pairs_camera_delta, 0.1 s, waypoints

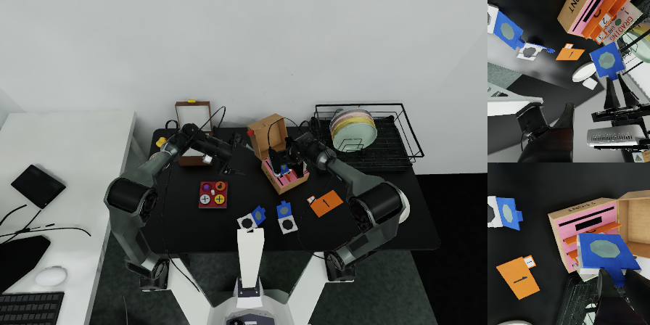R 165 -2 985, -3 22 98, -25 -95 20, 16. L 6 -5 917, 79 33 53, 39 -92 -1, 77. Camera 1078, -1 -51 -86

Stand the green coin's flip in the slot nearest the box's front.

R: position x=-8 y=-6 z=+27 rotation rx=-2.7 ry=+3.3 rz=-7.7 grip=-16 | L: position x=-45 y=+8 z=+16 rotation rx=+2.5 ry=-5.4 rz=+2.1 grip=+1
